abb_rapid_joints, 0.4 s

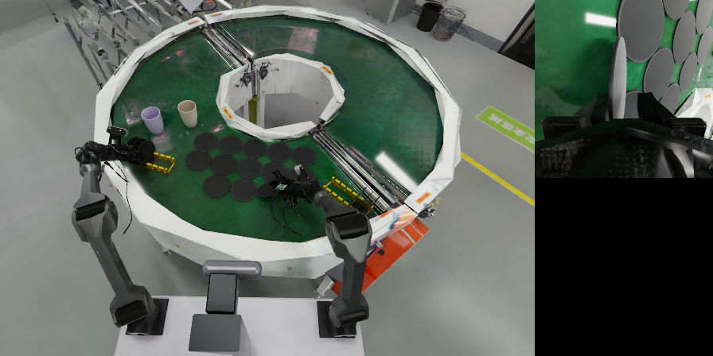R joints 12 117 -68 75 25 -7, 450 -103 69, 49 53 -69, 47 51 72, 26. L joints 25 138 -121 -36 55 54, 569 449 117, 63 -25 -73, 28 96 -9, 17. Camera -147 -47 1011, 56 -2 -83, 1 -100 3
T_ROB_R: MoveAbsJ [12.5,116.8,-68.4,75.2,24.9,-7.1], vmax, fine, tool0;
T_ROB_R: g_MoveTo 26.3;
T_ROB_L: MoveAbsJ [24.7,137.7,-121.2,-36.3,54.7,53.9], vmax, fine, tool0;
T_ROB_L: g_MoveTo 16.7;

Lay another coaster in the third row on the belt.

T_ROB_R: MoveAbsJ [12.5,116.1,-67.4,75.7,24.3,-8.0], vmax, fine, tool0;
T_ROB_R: g_MoveTo 70.4;
T_ROB_L: MoveAbsJ [23.7,141.3,-124.7,-36.2,54.6,53.6], vmax, fine, tool0;
T_ROB_L: g_MoveTo 15.6;
